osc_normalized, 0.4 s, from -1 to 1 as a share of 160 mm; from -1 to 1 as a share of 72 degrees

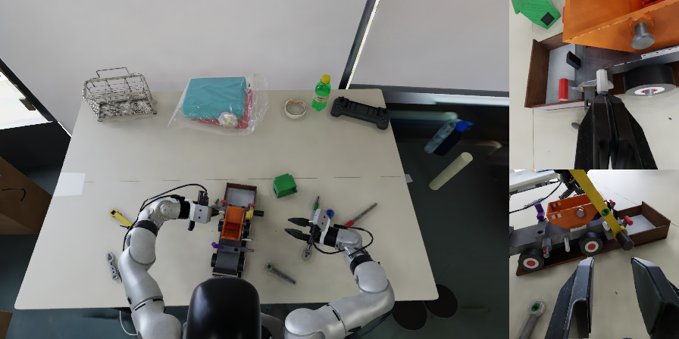R 297 -153 100, 36 91 -22, 91 -40 -14, 29. L 359 66 56, 15 -78 -61, -88 18 -44, 1. Camera -5 -37 995, 48 -2 -88, -3 -100 1

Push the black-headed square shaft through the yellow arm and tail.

[-0.111, -0.133, 0.103, 0.183, 0.131, -0.056, 0.27, 0.014, -0.067, 0.004, 0.002, -0.003, -0.033, 0.96]
